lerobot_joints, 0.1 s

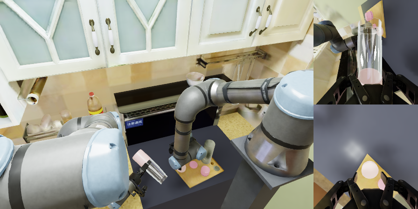R joints -75 -210 -60 0 90 -31, 482 -310 61, 0 0 -100, 72 -70 0, 79. L joints -94 -215 -58 -93 -41 -66, 476 -65 190, 60 -80 -6, 25 25 -93, 74. Camera -214 114 1203, 75 -26 -61, -32 -95 0
{"right_j1.pos": -74.5, "right_j2.pos": -210.4, "right_j3.pos": -60.0, "right_j4.pos": 0.2, "right_j5.pos": 90.0, "right_j6.pos": -30.8, "right_grip.pos": 90, "left_j1.pos": -93.6, "left_j2.pos": -214.7, "left_j3.pos": -57.7, "left_j4.pos": -92.8, "left_j5.pos": -40.8, "left_j6.pos": -65.9, "left_grip.pos": 84}

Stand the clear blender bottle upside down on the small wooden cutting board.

{"right_j1.pos": -68.2, "right_j2.pos": -197.7, "right_j3.pos": -80.2, "right_j4.pos": 7.9, "right_j5.pos": 88.9, "right_j6.pos": -23.5, "right_grip.pos": 99, "left_j1.pos": -97.4, "left_j2.pos": -213.8, "left_j3.pos": -58.5, "left_j4.pos": -92.1, "left_j5.pos": -45.1, "left_j6.pos": -34.8, "left_grip.pos": 39}
